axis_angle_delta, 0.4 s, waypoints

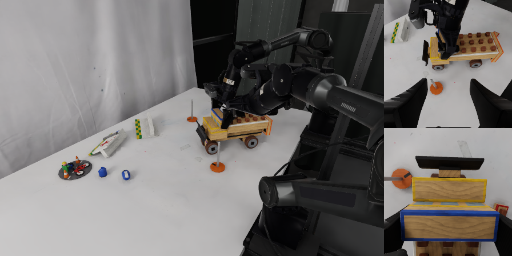R 302 25 127, 16 20 -97, 77 -64 -1, 95. L 161 134 233, 56 -52 -64, -70 -71 -4, 62. Camera -47 715 497, 50 -73 -47, -83 -56 0

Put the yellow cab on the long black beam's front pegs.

right position: 0.0 -0.1 -0.8; rotation: 0.38 -0.07 -0.92 0.3; gripper: 5.4
left gripper: 6.3
